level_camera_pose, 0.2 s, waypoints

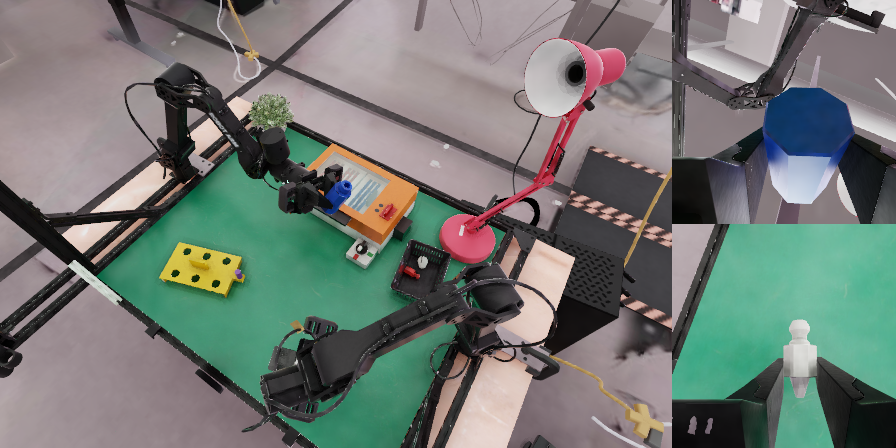R -67 802 197, -32 89 32, 25 -24 94, 19. L -1 667 506, 72 -14 -68, 68 31 66, 38. Camera 914, 0 83 55, 100 0 0
R483700299468589532525476594019 L500667376572486432568531566038

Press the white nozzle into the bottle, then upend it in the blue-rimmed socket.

R486695305472589537516467593000 L500667376572486432568531566000
